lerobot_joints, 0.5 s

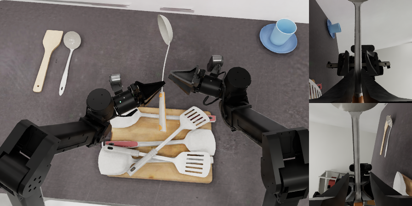R joints 15 120 70 54 -63 83, 446 -27 184, 21 98 3, 17 -1 -99, 33. L joints -26 111 50 67 33 -82, 409 7 181, 52 -85 9, -19 -2 98, 11. Camera 35 1 854, 43 2 -90, 9 -100 2
{"right_j1.pos": 15.0, "right_j2.pos": 120.5, "right_j3.pos": 70.0, "right_j4.pos": 54.4, "right_j5.pos": -63.4, "right_j6.pos": 83.1, "right_grip.pos": 37, "left_j1.pos": -26.3, "left_j2.pos": 111.2, "left_j3.pos": 50.1, "left_j4.pos": 66.8, "left_j5.pos": 33.2, "left_j6.pos": -82.4, "left_grip.pos": 13}

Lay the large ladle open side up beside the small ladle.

{"right_j1.pos": 6.2, "right_j2.pos": 110.7, "right_j3.pos": 54.3, "right_j4.pos": 61.7, "right_j5.pos": -63.7, "right_j6.pos": 87.2, "right_grip.pos": 38, "left_j1.pos": -20.9, "left_j2.pos": 106.4, "left_j3.pos": 53.0, "left_j4.pos": 47.3, "left_j5.pos": 36.6, "left_j6.pos": -70.6, "left_grip.pos": 0}
